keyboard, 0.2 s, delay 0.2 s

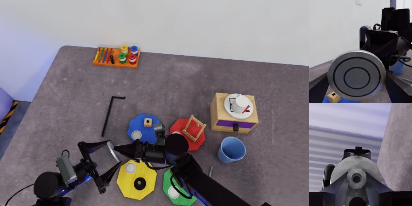R -115 596 187, -99 3 13, 4 99 14, 24. L -131 601 180, 84 -12 52, 53 8 -84, 74. Camera 782, -1 86 51, 100 1 0

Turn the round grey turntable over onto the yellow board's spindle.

R> x8 L> x10
